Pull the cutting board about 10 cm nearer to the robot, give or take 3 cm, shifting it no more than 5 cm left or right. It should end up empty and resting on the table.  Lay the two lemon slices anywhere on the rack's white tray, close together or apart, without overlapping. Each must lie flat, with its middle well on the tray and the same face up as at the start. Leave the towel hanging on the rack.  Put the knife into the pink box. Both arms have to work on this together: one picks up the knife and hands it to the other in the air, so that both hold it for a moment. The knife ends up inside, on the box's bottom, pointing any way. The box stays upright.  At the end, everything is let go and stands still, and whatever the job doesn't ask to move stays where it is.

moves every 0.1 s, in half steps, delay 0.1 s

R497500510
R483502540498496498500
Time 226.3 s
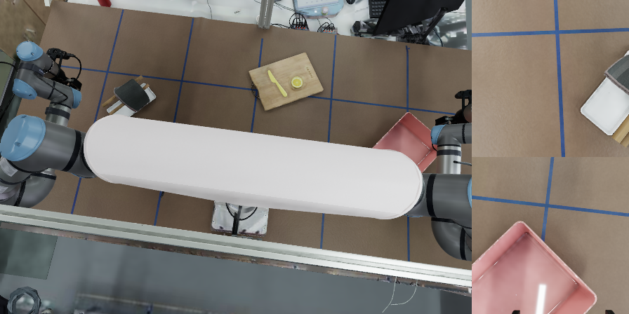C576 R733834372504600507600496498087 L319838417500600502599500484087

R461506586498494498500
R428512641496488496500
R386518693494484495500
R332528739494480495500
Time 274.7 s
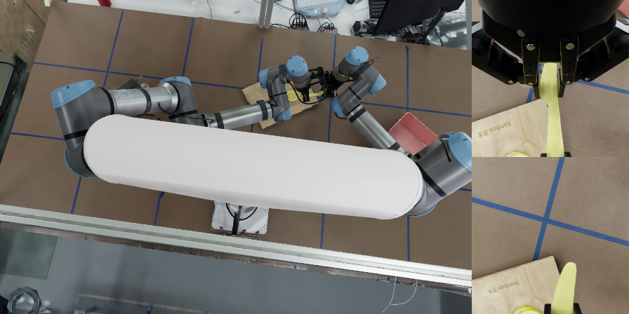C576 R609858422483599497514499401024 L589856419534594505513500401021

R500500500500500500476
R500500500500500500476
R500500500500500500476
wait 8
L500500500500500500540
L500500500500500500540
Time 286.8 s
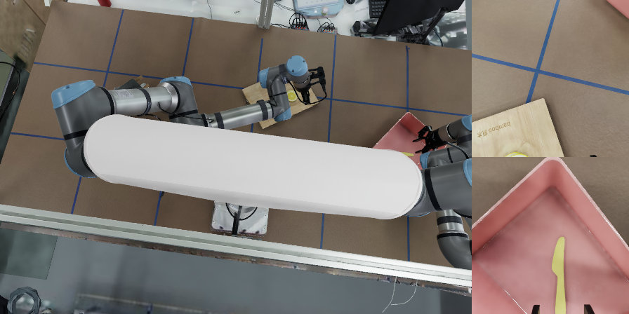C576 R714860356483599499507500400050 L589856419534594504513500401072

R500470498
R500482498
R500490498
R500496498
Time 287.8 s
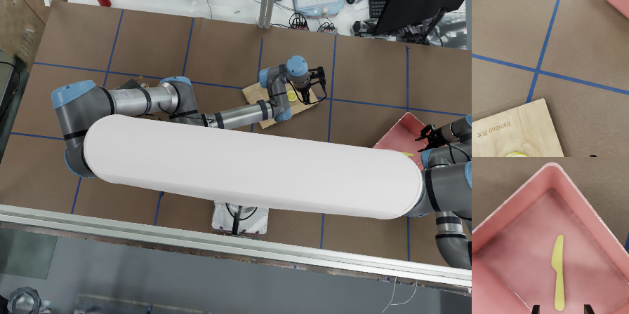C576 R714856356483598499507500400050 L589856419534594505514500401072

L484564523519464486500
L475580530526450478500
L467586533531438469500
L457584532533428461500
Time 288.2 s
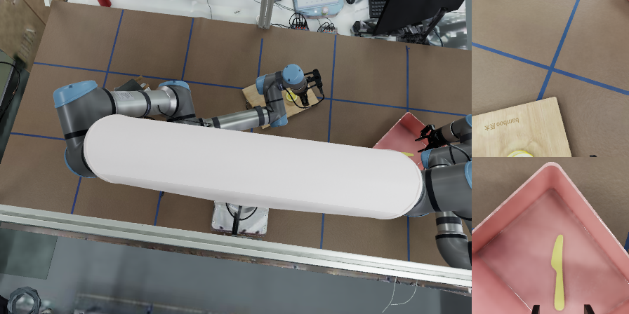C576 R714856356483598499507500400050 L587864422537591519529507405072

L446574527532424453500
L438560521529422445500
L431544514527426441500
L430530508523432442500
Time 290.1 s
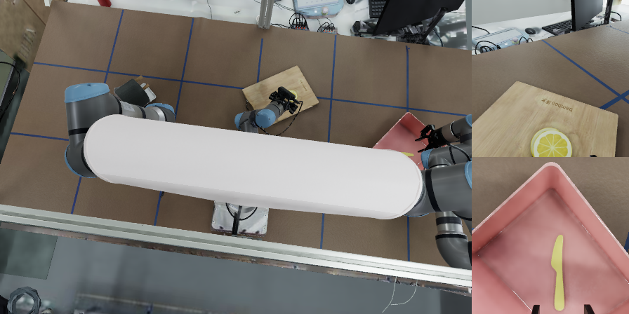C576 R714856356483598499507500400050 L572876426547563562579500439072

L520528526
L521528532
L521526530
L521526530
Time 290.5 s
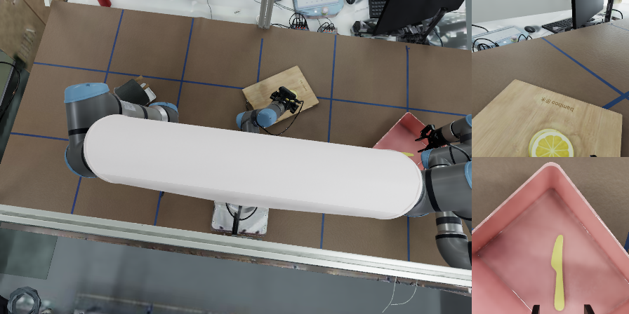C576 R714856356483598499507500400050 L575880429547563561579500439072

L521526530
L521526530
L519526529
L516524525
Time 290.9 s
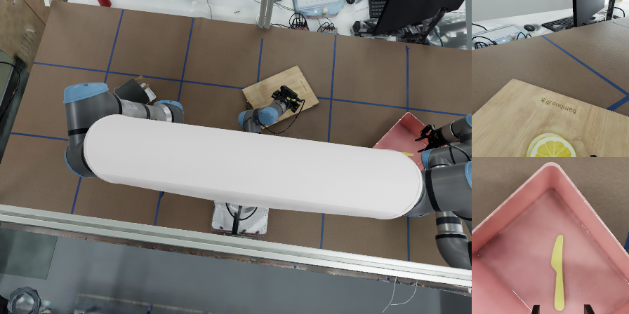C576 R714856356483598499507500400050 L577883432547563561579500439072

L514522521
L512518519
L509516515
L507512513
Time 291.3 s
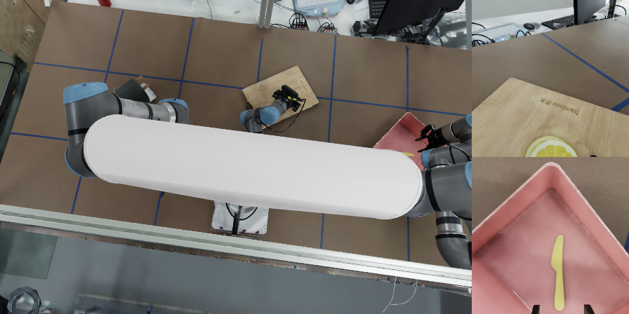C576 R714856356483598499507500400050 L579886434547563561579500439072

L505506510
L503502508500500500463
L503500506500500500463
L501498506500500500463
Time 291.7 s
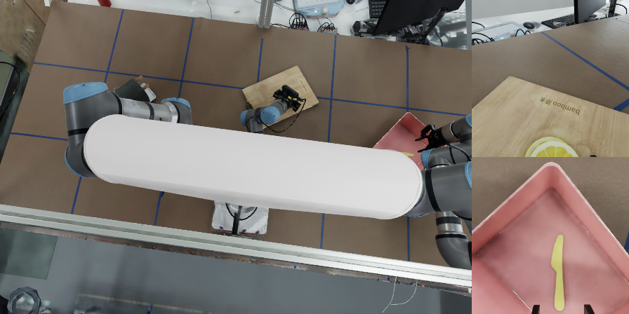C576 R714856356483598499507500400050 L579887434547563561579500439072

L501496506
L500498504500500500477
L500498504500500500478
L500498504500500500478
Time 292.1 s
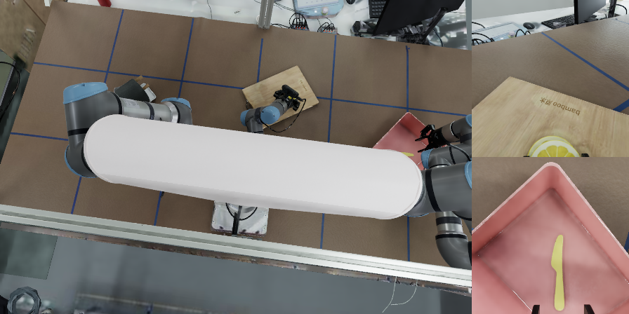C576 R714856356483598499507500400050 L579887434548563561579500439057

L500498504
L500498504
L500498504
L500498504
L500486502
L500474502
L500464500
L498460500
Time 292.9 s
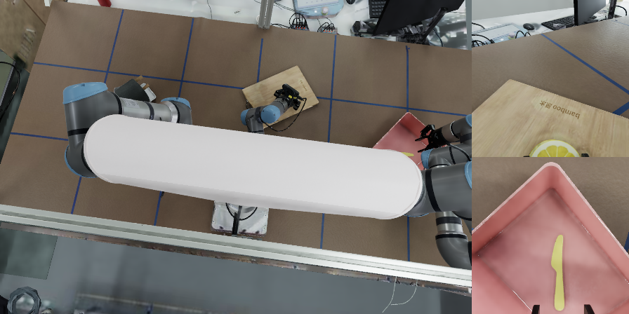C576 R714856356483598499507500400050 L580885435548563561579500439057

L496460500
L498470498
L496480498
L496490498
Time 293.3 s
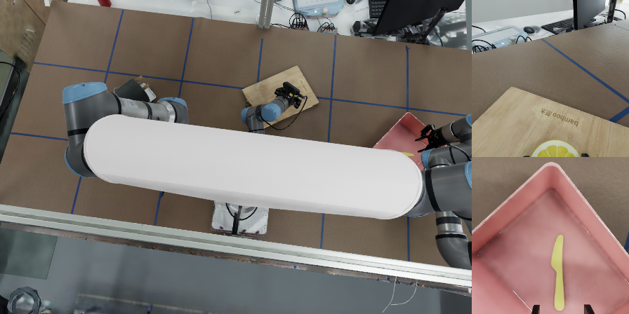C576 R714856356483598499507500400050 L580880435548563561579500439057

L496496498
hold
hold
hold
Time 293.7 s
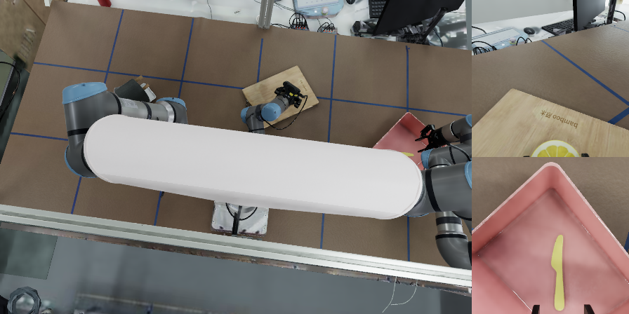C576 R714856356483598499507500400050 L579880435548563561579500439057

hold
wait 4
L497502506498498500490
L482500524494490501490
L458498548488480501490
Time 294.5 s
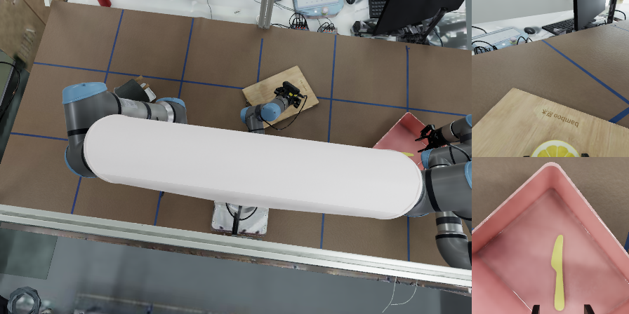C576 R714856356483598499507500400050 L579880435547563561579500439057

L427494581482464500490
L393488610476450500490
L359482633470436499490
L326472648468422497490
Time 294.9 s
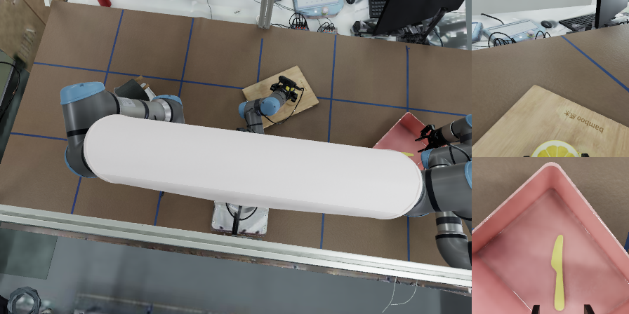C576 R714856356483598499507500400050 L570880445537568563588496452057

L296460654465410495490
L336464619476426496490
L317456614475420494490
L302446605479414494490
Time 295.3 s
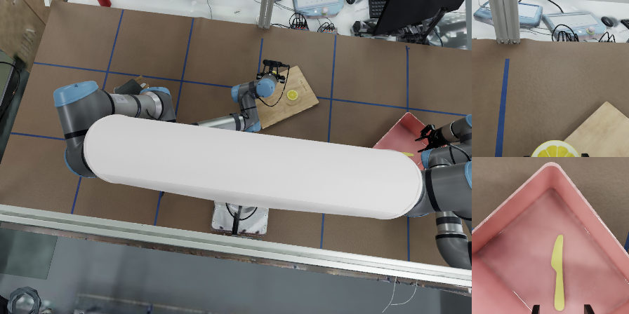C576 R714856356483598499507500400050 L548876462517576563598490485057

L280436601481404494490
L265426595483398491490
L317440568488422495490
L326438555492424495490
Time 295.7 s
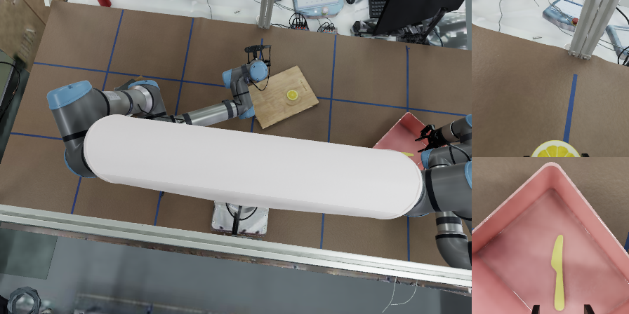C576 R714856356483598499507500400050 L523869474496581559596488524057

L341442542494432495490
L356446532495438494490
L384454524498450496490
L421468515500466496490
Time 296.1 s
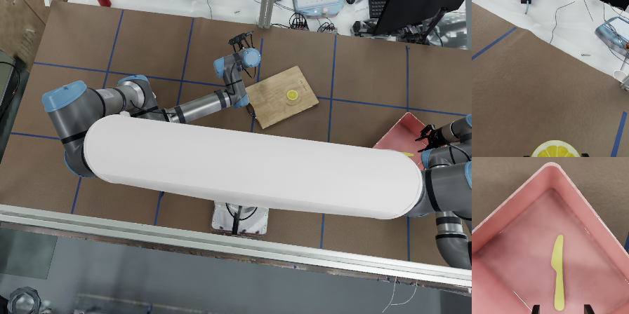C576 R714856356483598499507500400050 L505862478482582554586487549057

L453480508500480498490
L474488504500488498490
L488494503
L494496503
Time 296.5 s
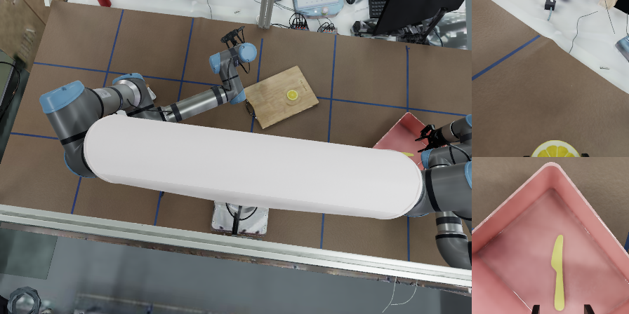C576 R714856356483598499507500400050 L499860479478583552582486556057

L498496502
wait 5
L484506503498494502490
L438532507493478507490
L366564512483452514490
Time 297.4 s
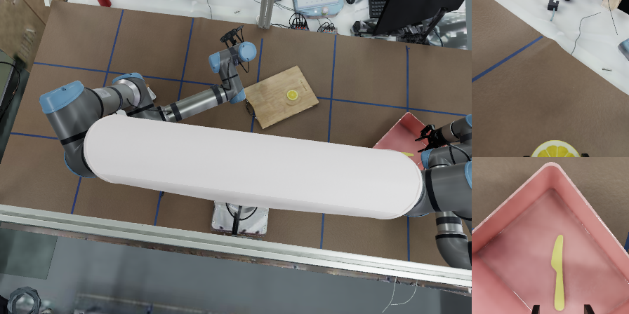C576 R714856356483598499507500400050 L498860479477583551581487558057

L282596511474420520490
L306582507477428518490
L246588492474402524490
L306562489482424520490
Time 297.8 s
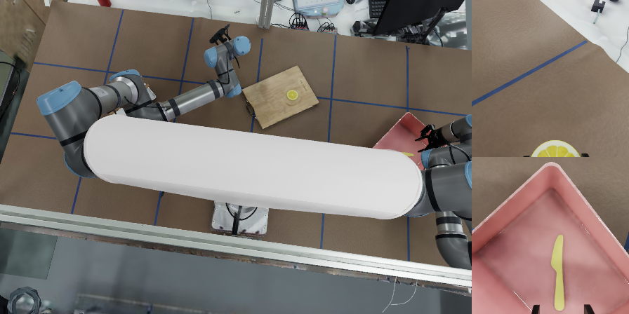C576 R714856356483598499507500400050 L476870481459585534561498579057

L248562468480396528490
L204552441481368536490
L252538445485388531490
L228522417487366541490
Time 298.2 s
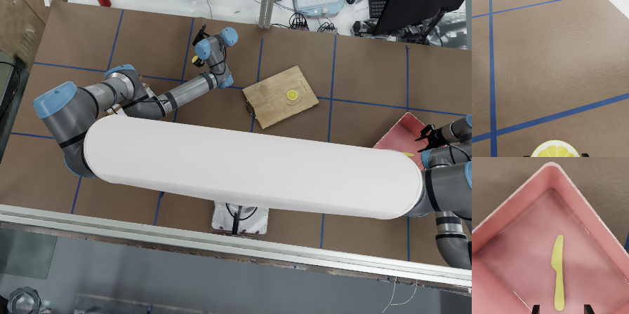C576 R714856356483598499507500400050 L445878477440580503520511597057

L303510433493400533490
L289494410493382541490
L292480393496372549490
L299468383499364554490
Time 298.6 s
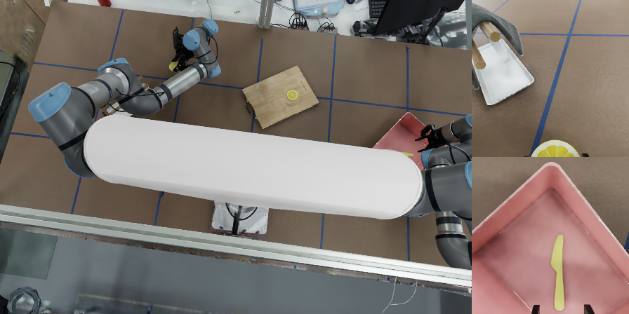C576 R714856356483598499507500400050 L418878468435570470472514595057

L326464387499372554490
L372466409500398546490
L418476439499430532490
L455486464500458520490
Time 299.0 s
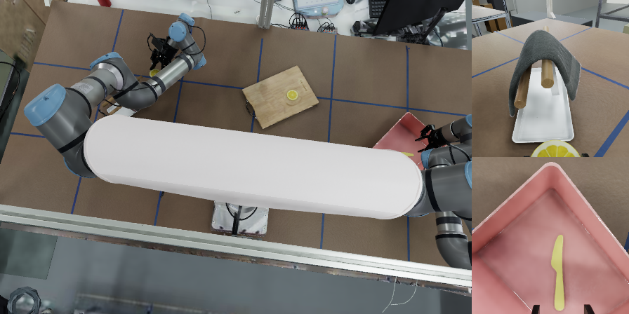C576 R714856356483598499507500400050 L398874455444557439428503569057

L476492480499478510490
L489496491500490504490
L494498495
L496500496
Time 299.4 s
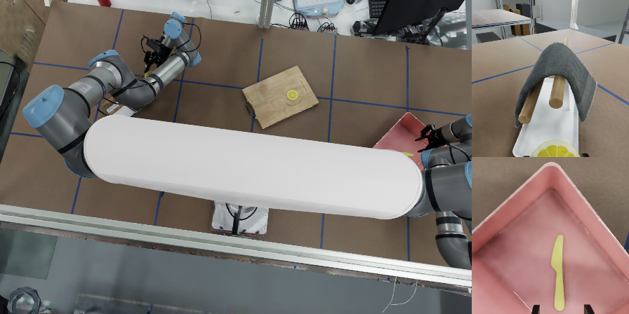C576 R714856356483598499507500400050 L396873453448555434422500562057

L496502498
L496502498
L496502498
L496502498
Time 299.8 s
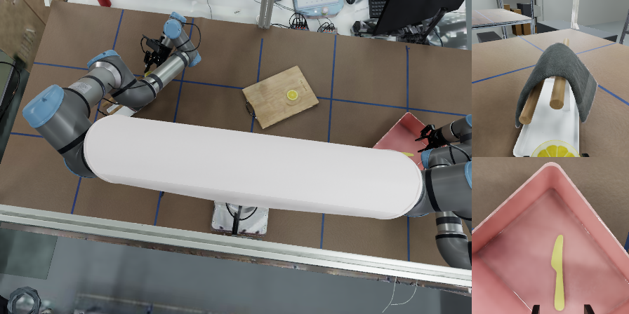C576 R714856356483598499507500400050 L396873453448555434422500562057

L496502498
L496502498
L496502498
L496502498
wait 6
L495506492
L491514485
L484522477
